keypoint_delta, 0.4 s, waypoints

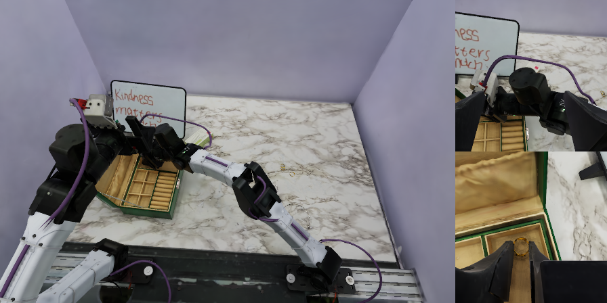R -278 834 540, -84 46 29, 33 0 94, 19. L -219 536 442, 25 14 96, 95 -23 -22, 87. Camera 900, 2 82 57, 100 -3 0

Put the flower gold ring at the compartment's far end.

R498507498505503506501503494 L500500500
